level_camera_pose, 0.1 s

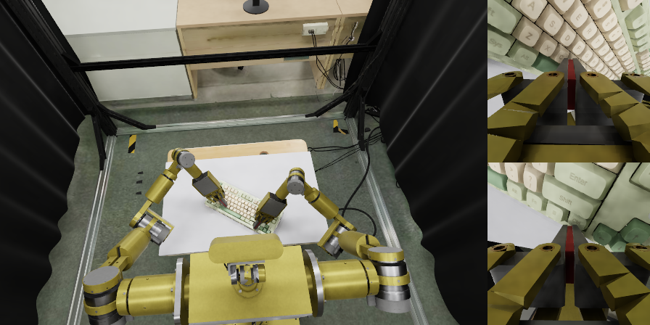R 28 1266 415, -47 82 -33, 88 42 -20, 0. L -122 1258 523, 49 82 -29, 86 -43 27, 0. Camera 1312, -2 86 51, 100 2 0
R507817354453582467588542480000 L470815381549582471586457527000

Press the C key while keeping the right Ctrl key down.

R507817354454583468589542480000 L470816381549582471586457527000
